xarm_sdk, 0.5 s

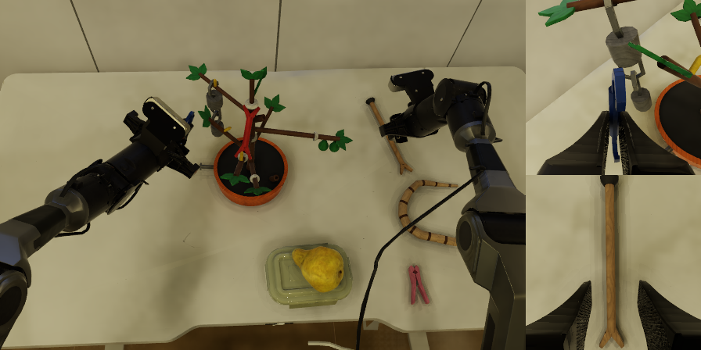R 570 -296 59, 37 11 -92, 30 -95 0, 39. L 500 124 151, 80 -39 -45, -55 -77 -31, 8. Camera -2 0 855, 50 -2 -86, 1 -100 3
right.set_servo_cartesian([570.3, -296.1, 59.4, 180.0, -22.6, 17.5])
right.set_gripper_position(330)
left.set_servo_cartesian([499.6, 124.4, 150.8, -145.2, -56.9, -65.8])
left.set_gripper_position(69)

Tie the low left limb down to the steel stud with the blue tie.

right.set_servo_cartesian([570.3, -296.0, 59.3, 180.0, -22.6, 17.5])
right.set_gripper_position(340)
left.set_servo_cartesian([500.9, 121.6, 159.2, -143.8, -57.6, -66.9])
left.set_gripper_position(0)
